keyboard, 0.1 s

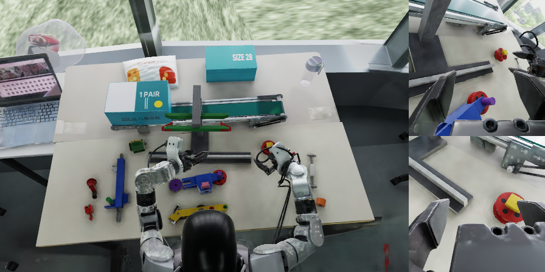R 204 988 413, -49 56 67, 79 -4 61, 80. L -33 915 392, 68 45 58, 71 -60 -36, 67. Camera 1063, -1 90 45, 100 2 0

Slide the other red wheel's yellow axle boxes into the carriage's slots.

R> d7 f6 w2 e3 j1 L> f2 s5 k1 e2 l3
